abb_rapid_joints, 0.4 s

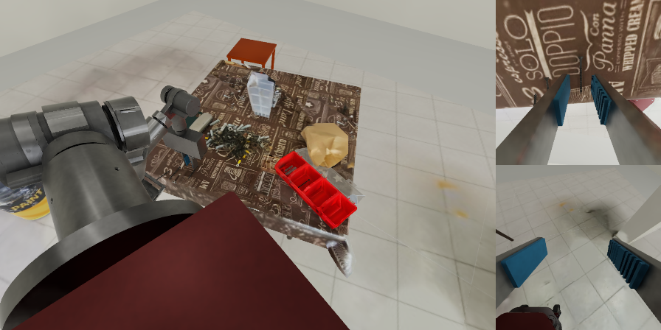R joints 115 -87 71 76 -6 -54 -157, 518 -381 92, 73 -2 -68, -2 -100 0, 74. L joints -78 -65 61 -108 -29 107 -10, 187 621 54, 0 -1 -100, 46 -89 1, 25. Torso joints 222. Base. Head 52 53. Camera 27 64 747, 37 48 -79, 80 -61 0
T_ROB_R: MoveAbsJ [114.6,-86.6,71.2,76.0,-6.1,-54.2,-156.7], vmax, fine, tool0;
T_ROB_R: g_MoveTo 74.0;
T_ROB_L: MoveAbsJ [-77.5,-65.0,60.9,-108.0,-29.4,106.7,-9.8], vmax, fine, tool0;
T_ROB_L: g_MoveTo 25.0;
Set_torso [221.9];
Set_base [0.0,0.0,0.0];
Set_head [52.4,52.6];

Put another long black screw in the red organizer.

T_ROB_L: MoveAbsJ [-76.5,-66.4,61.7,-106.6,-27.9,103.1,-9.5], vmax, fine, tool0;
T_ROB_L: g_MoveTo 25.2;
Set_head [52.3,52.6];
